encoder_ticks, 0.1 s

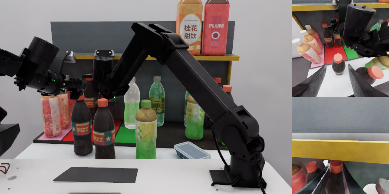R joints 51 140 91 57 44 -6, 496 87 240, 99 8 7, 8 -100 0, 29. L joints -56 48 19 -2 -38 -19, 233 142 222, 87 -24 -44, -26 -96 0, 54. Camera -465 -119 404, 96 5 -27, 5 -100 0
2623,3641,3088,2697,2553,1977,29,1415,2592,2267,2026,1618,1835,54

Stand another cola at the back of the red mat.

2621,3691,3175,2710,2555,1979,12,1415,2592,2267,2026,1618,1835,55
